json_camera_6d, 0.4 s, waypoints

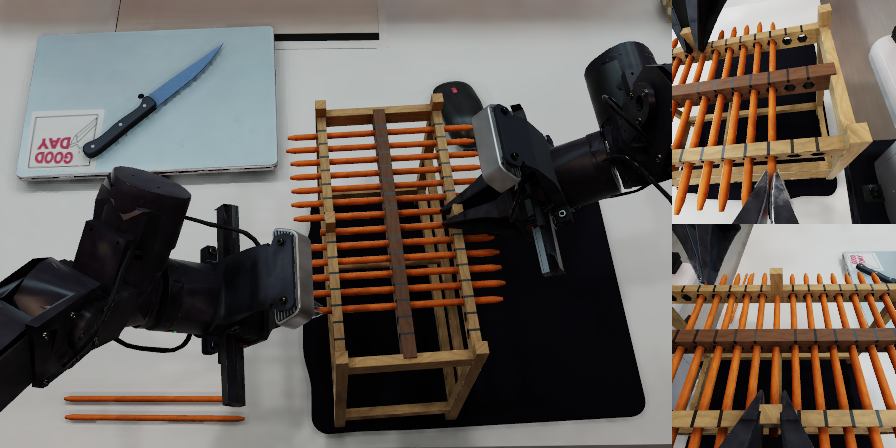R 113 -9 729, -86 30 41, -7 -86 50, 12. L -28 76 692, 80 15 58, 7 94 -33, 5. Camera 830, 1 -49 -87
{"right": {"position": [0.113, -0.009, 0.729], "rotation": [-0.503, -0.405, -0.764, -0.067, -0.863, 0.501], "gripper": 0.012}, "left": {"position": [-0.028, 0.076, 0.692], "rotation": [0.599, -0.306, -0.740, 0.069, 0.940, -0.333], "gripper": 0.005}}

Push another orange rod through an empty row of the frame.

{"right": {"position": [0.113, -0.009, 0.729], "rotation": [-0.502, -0.403, -0.765, -0.068, -0.863, 0.500], "gripper": 0.000}, "left": {"position": [-0.026, 0.075, 0.693], "rotation": [0.596, -0.302, -0.744, 0.066, 0.942, -0.329], "gripper": 0.018}}
